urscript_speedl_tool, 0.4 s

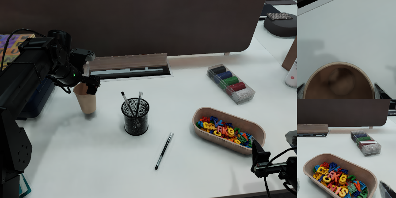R 297 442 319, -16 13 98, 99 2 16, 88. L -214 489 567, 17 86 49, 95 -1 -32, 75. Camera 607, 0 69 72, 100 0 0

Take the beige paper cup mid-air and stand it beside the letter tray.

speedl(in_tool([0.032, -0.087, 0.023, 0.42, -0.08, -0.07]), a=5) # right
rq_move(0) # right
speedl(in_tool([0.005, 0.050, -0.102, -0.17, 0.00, 0.23]), a=5) # left
rq_move(46) # left
